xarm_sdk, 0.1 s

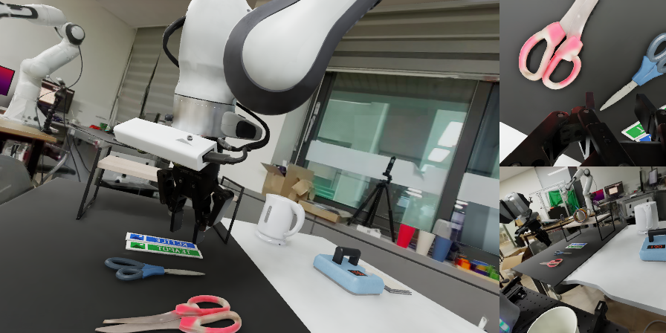R 447 264 128, 18 -22 -96, 78 62 0, 46. Camera 50 397 264, 88 -47 0, -44 -84 30
arm.set_servo_cartesian([447.4, 263.9, 128.3, 179.8, 16.3, 128.3])
arm.set_gripper_position(434)

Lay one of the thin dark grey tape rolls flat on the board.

arm.set_servo_cartesian([484.3, 254.0, 138.7, 183.7, 24.3, 141.1])
arm.set_gripper_position(421)
